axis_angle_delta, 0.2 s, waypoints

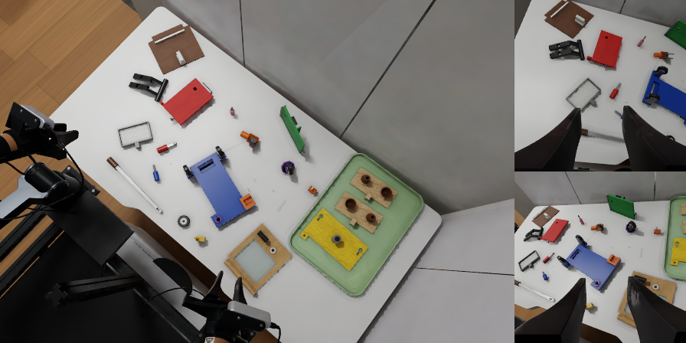R 126 -223 321, 71 43 -56, 33 -90 -28, 39. L 137 297 307, 69 -7 -72, 13 -97 22, 38. Camera 204 -239 1191, 16 14 -98, 64 -77 0

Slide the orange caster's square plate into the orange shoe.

right position: 6.7 4.5 3.6; rotation: 0.81 0.58 -0.09 19.6; gripper: 3.8
left position: 8.0 -3.4 3.9; rotation: -0.84 0.42 0.34 20.1; gripper: 3.8
